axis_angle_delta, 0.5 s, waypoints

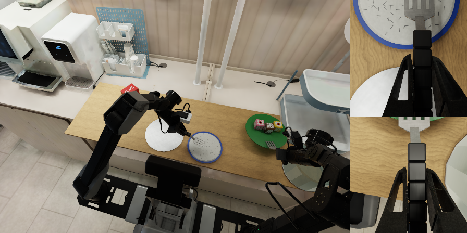R 336 -398 161, 43 10 -90, 21 -98 -1, 16. L 346 34 145, -6 -61 -79, -100 9 0, 16. Camera -95 -41 904, 56 15 -82, 26 -97 0

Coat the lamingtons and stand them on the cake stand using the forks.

right position: -1.3 -0.3 0.6; rotation: 0.37 -0.86 -0.35 1.1; gripper: 0.0
left position: 0.0 0.0 0.0; gripper: 0.0
